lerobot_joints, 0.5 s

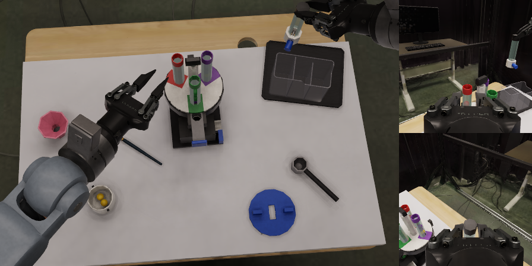R joints 53 40 -98 83 96 -18 -17, 682 -182 311, 57 52 -64, 67 -74 0, 26. L joints 27 -35 20 -108 -60 17 -6, 595 92 243, 76 -56 -34, -59 -80 -1, 28. Camera 175 44 1147, 32 -2 -95, -7 -100 0
{"right_j1.pos": 53.1, "right_j2.pos": 39.7, "right_j3.pos": -98.4, "right_j4.pos": 83.0, "right_j5.pos": 95.5, "right_j6.pos": -18.4, "right_j7.pos": -16.8, "right_grip.pos": 25, "left_j1.pos": 27.3, "left_j2.pos": -34.8, "left_j3.pos": 20.0, "left_j4.pos": -107.9, "left_j5.pos": -60.2, "left_j6.pos": 17.3, "left_j7.pos": -5.8, "left_grip.pos": 27}

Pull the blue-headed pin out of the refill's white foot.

{"right_j1.pos": 46.0, "right_j2.pos": 40.5, "right_j3.pos": -96.8, "right_j4.pos": 80.4, "right_j5.pos": 92.2, "right_j6.pos": -14.5, "right_j7.pos": -17.7, "right_grip.pos": 0, "left_j1.pos": 27.3, "left_j2.pos": -34.8, "left_j3.pos": 20.0, "left_j4.pos": -107.9, "left_j5.pos": -60.2, "left_j6.pos": 17.3, "left_j7.pos": -5.8, "left_grip.pos": 28}
